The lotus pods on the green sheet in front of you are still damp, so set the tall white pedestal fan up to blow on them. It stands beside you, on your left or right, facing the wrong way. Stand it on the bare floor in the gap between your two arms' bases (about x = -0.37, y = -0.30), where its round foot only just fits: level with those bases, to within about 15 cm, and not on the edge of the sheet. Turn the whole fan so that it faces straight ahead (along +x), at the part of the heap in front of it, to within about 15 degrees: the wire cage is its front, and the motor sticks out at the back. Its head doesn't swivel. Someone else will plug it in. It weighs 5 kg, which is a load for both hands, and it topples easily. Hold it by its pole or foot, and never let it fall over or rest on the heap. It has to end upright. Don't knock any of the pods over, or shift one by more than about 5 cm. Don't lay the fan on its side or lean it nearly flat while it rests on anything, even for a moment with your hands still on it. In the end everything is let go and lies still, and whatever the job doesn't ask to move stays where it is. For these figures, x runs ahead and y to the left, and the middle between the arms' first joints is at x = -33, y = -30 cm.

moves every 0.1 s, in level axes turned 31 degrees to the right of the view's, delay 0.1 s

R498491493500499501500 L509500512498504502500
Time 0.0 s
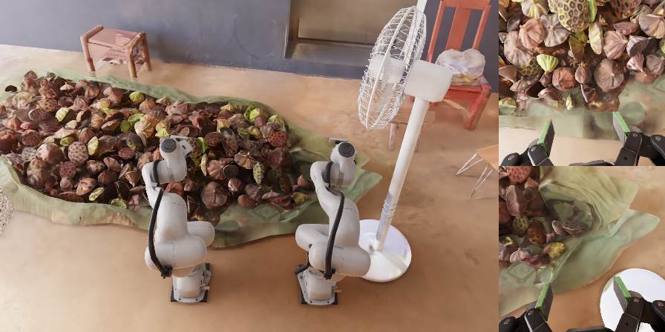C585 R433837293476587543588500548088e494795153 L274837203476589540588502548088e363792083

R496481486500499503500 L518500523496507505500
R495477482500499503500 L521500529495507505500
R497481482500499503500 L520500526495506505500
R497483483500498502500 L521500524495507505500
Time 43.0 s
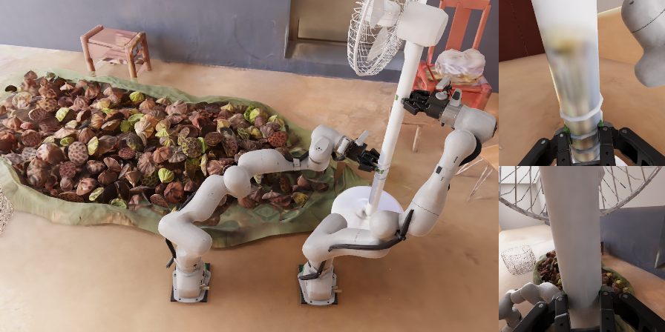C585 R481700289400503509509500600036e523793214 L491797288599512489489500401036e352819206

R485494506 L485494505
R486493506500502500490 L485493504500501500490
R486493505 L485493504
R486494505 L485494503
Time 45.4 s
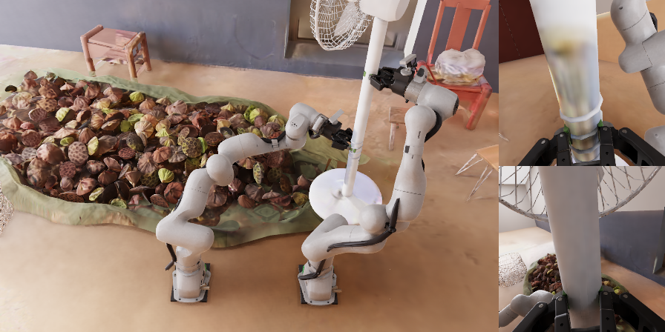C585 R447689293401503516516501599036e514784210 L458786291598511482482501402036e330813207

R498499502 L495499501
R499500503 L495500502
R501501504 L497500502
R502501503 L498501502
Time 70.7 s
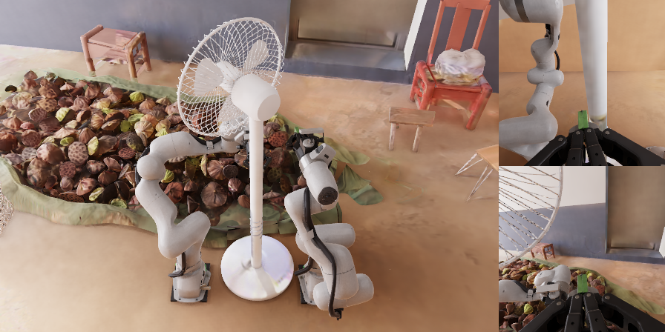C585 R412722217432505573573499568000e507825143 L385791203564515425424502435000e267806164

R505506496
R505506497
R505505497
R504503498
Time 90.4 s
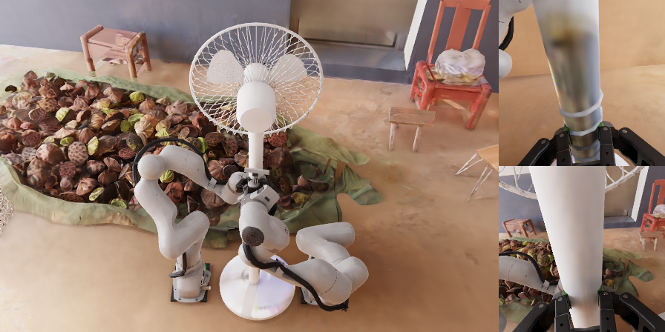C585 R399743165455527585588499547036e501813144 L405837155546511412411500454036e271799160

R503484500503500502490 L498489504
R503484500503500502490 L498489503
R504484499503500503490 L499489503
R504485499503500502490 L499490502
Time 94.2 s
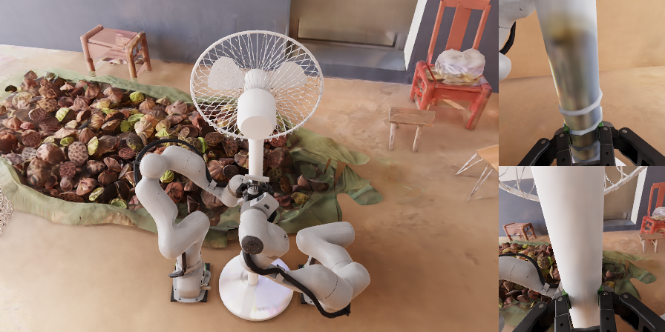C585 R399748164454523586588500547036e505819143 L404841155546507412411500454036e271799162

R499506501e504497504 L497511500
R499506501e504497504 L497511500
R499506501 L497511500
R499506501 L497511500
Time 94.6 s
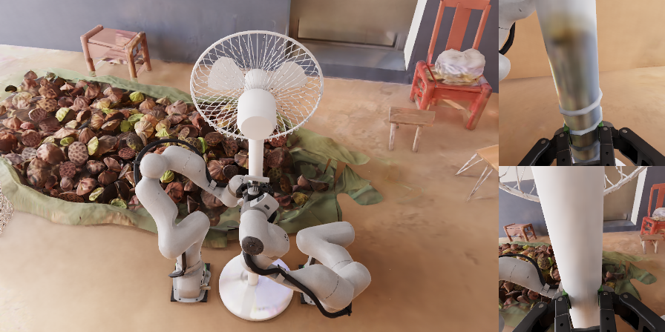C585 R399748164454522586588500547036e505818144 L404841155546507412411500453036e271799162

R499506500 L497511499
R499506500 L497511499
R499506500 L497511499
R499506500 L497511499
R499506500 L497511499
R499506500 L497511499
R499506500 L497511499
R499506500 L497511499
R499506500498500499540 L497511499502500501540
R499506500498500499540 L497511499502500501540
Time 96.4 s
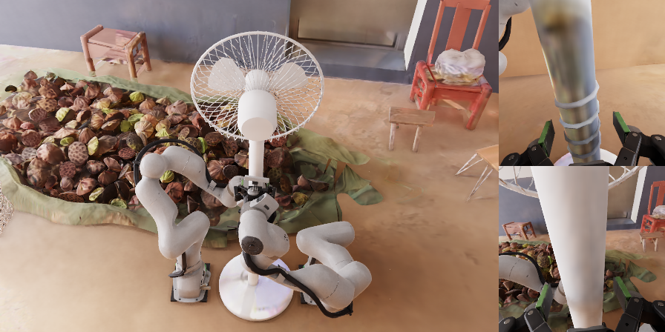C585 R399750164454524586588500547088e506818144 L404844155547509412412500453087e271799162

hold
hold
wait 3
R503499494 L497499506
R506498489 L494499511
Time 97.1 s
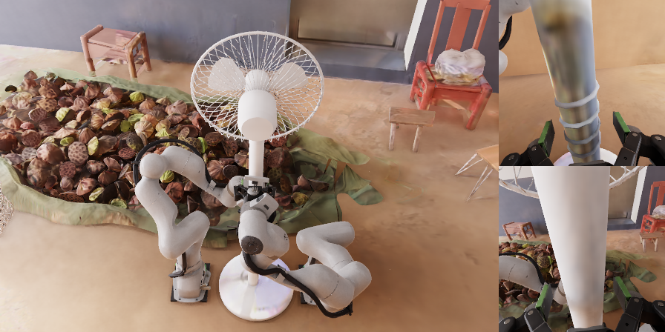C585 R399749164454523586588500547088e505818144 L403844155547509412412500453087e271799161

R512495480 L488498521
R513494476 L486498525
R511494477 L487498524
R505497486 L492499514
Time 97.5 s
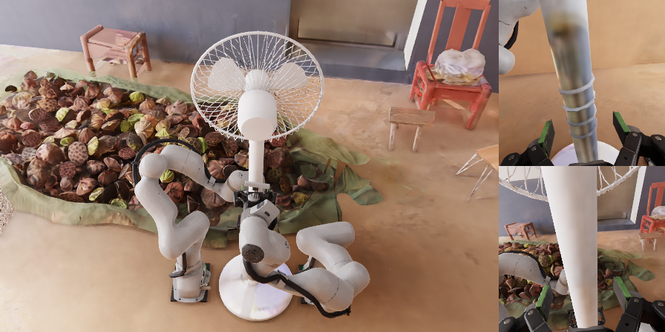C585 R404747155454523586588500547088e504818143 L398843165547509412412500453087e271799161

R504497490 L495500510
R505497489 L495500511
R506497488 L494499512
R504498491 L495499509
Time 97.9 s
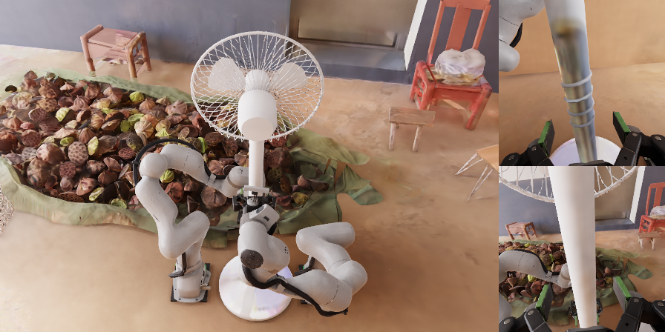C585 R406746151454523586588500547088e502817142 L396843169547509412412500453087e271799162

R502498494 L497500507
R503499493 L497500507
R504499493 L497500508
R503499493 L497500507
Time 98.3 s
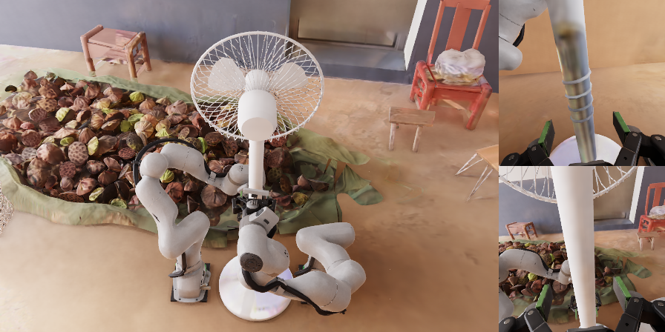C585 R408745148454523586588500547088e500816142 L395842171547509412412500453087e271800163

R502498495 L497501506
R500499498 L498501503
hold
hold
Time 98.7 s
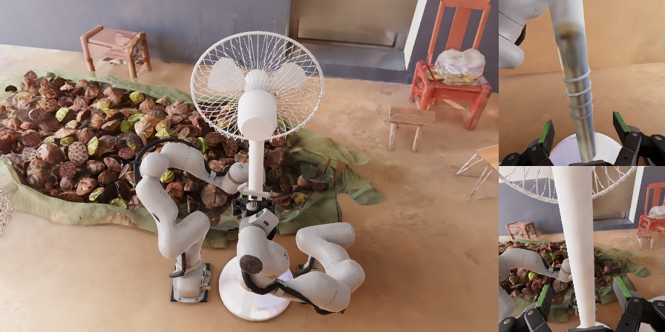C585 R408745147454523586588500547088e499816142 L394842173547509412412500453087e271800163

hold
hold
hold
hold
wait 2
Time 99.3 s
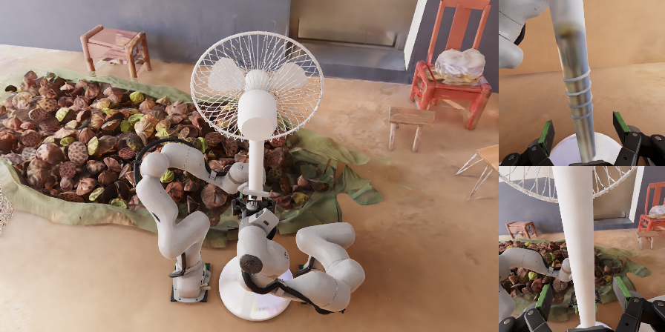C585 R408745147454524586588500547088e499815142 L394842173547509412412500453087e271800163

hold
hold
hold
hold
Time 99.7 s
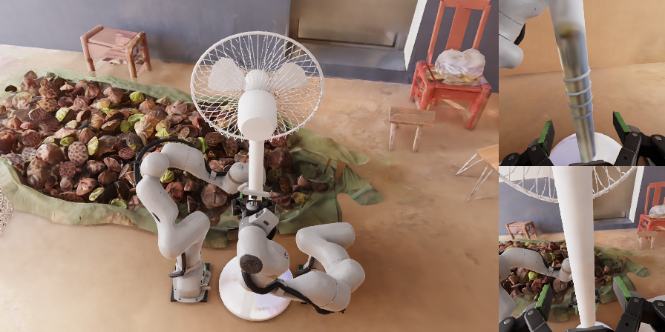C585 R408745147454524586588500547088e499815142 L394842173547509412412500453087e271800164

hold
hold
hold
hold
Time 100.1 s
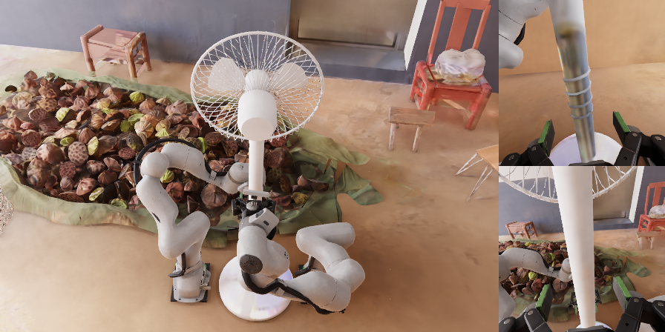C585 R408745147454524586588500547088e499815142 L394842173547509412412500453087e271800164

hold
hold
hold
hold
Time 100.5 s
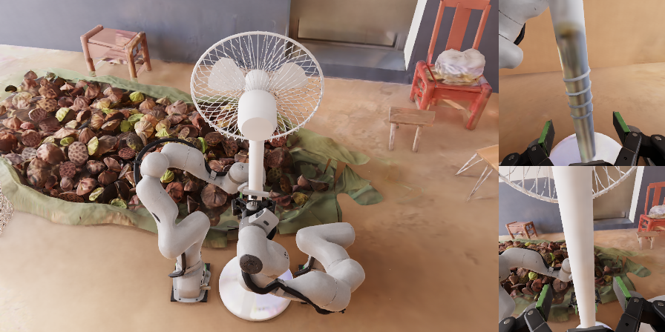C585 R408745147454524586588500547088e499815142 L394842173547509412412500453087e271800164

done
